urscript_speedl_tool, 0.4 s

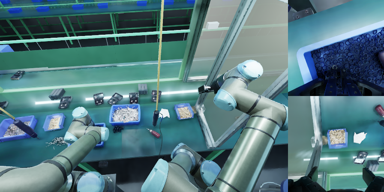R 355 578 523, -7 88 46, -100 -5 -6, 88. L -389 932 422, 0 100 0, -96 0 27, 10. Camera 999, -2 75 66, 100 3 0

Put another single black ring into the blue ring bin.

speedl(in_tool([0.000, 0.000, 0.000, 0.00, 0.00, 0.00]), a=5) # right
rq_move(0) # right
speedl(in_tool([-0.003, -0.004, -0.043, 0.01, 0.01, -0.18]), a=5) # left
rq_move(181) # left
